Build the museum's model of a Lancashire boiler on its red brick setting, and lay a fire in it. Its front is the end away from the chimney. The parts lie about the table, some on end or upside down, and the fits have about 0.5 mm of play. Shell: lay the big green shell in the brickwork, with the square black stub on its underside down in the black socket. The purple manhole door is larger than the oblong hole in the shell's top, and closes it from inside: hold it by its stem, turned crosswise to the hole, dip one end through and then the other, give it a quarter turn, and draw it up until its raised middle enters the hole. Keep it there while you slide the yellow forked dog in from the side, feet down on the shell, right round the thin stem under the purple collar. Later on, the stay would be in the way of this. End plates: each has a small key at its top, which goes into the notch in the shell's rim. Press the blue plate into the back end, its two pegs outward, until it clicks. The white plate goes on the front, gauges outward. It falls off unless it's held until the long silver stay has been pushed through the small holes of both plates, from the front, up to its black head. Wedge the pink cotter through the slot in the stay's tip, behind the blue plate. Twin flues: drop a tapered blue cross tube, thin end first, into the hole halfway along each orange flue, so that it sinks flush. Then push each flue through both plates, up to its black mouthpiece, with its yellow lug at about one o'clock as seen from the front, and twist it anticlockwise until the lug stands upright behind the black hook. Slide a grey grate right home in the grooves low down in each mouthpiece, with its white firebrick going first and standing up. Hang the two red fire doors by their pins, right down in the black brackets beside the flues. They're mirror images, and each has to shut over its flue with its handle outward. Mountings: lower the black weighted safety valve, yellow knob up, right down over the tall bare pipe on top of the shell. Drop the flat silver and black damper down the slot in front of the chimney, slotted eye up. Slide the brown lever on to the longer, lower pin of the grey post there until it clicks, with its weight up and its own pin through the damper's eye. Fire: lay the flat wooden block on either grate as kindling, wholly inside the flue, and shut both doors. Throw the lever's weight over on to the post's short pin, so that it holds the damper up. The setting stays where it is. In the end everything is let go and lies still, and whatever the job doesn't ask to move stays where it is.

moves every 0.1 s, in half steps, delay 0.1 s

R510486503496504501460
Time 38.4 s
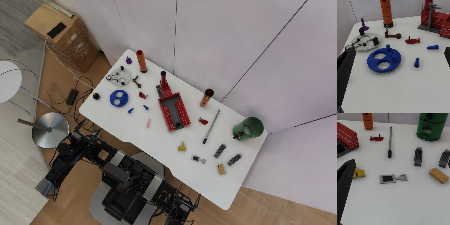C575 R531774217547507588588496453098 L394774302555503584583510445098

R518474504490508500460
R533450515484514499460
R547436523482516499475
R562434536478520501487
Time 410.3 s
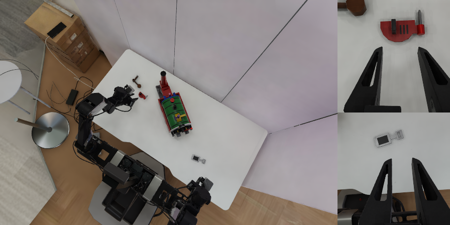C575 R544766229538573557580504440022 L443819361552571548571495430039

R498506491495496496500 L504502509
R499506496 L506498505
R500504497 L504500502
R499504498
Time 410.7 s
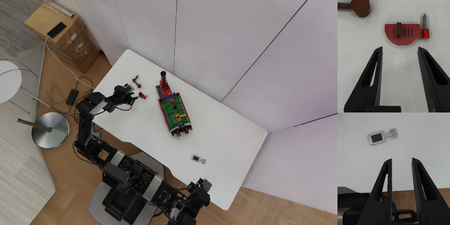C575 R544767228540573555581500441022 L444819362552571548572494431039

R499504498
R499504498
hold
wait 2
L510512507503500500488
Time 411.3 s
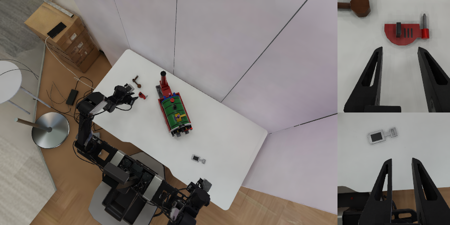C575 R544767227540573555581500441022 L444819362552571548572493431039

L519524513503500500488
L521534519501500502492
L524534519
L521528519
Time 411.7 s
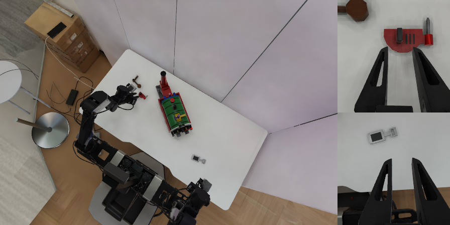C575 R544767227540573555581500441022 L446823365552571548572494431028

L517524517
L515518514
L514516512
L509510508
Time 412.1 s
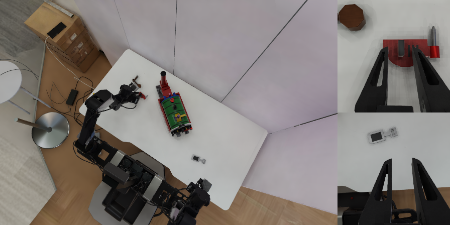C575 R544767227540573555581500441022 L450828368552571548572494431027

L505508506
L502502503
hold
hold
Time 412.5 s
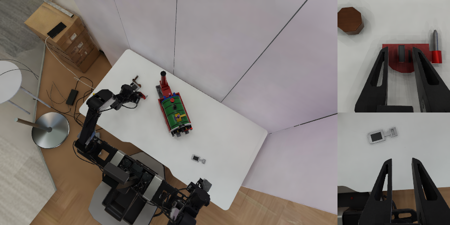C575 R544767227540573555581500441022 L451829369552571548572494431027

hold
L501500502500500500473
L500500500500500500473
L500500500500500500486
L500500500500500500495
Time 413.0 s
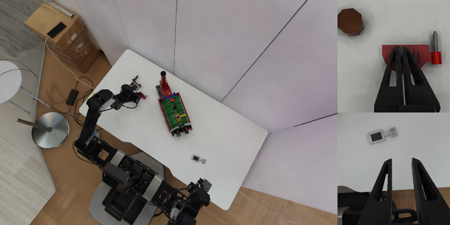C575 R544767227540573555581500441022 L451829369552570549572494431006

L500500500500500500495
L500500500500500500495
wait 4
L500484497
L502466499501502502495
L514458482499508506495
L529456471502512509495
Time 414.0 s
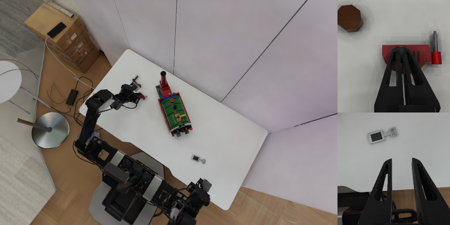C575 R544767227540573555581500441022 L450827368551572547572494431006

L550460443499522513495
L563464424495528516495
L577468409492534513495
L585474403493536510495
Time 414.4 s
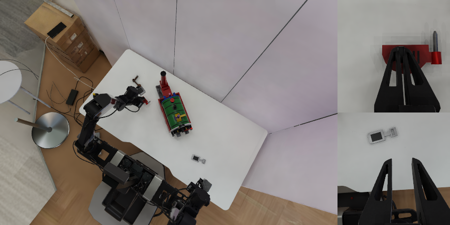C575 R544767227540573555581500441022 L459822356549579537562498421006

L582486395491536512495
L579494392491536512495
L571492388490534510495
L565492385490534510495
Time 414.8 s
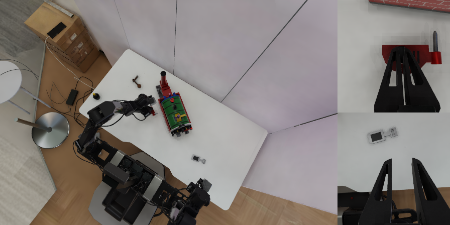C575 R544767227540573555581500441022 L473820336548585520542497409006

L555492380491534512495
L550490376491536512495
L541486373491536512495
L536484374493534510495
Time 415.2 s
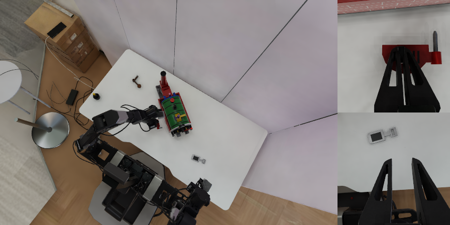C575 R544767227540573555581500441022 L483818313543590504522494403006

L531484373496532511495
L528486370497530510495
L541492378502522503495
L557500386508514497495
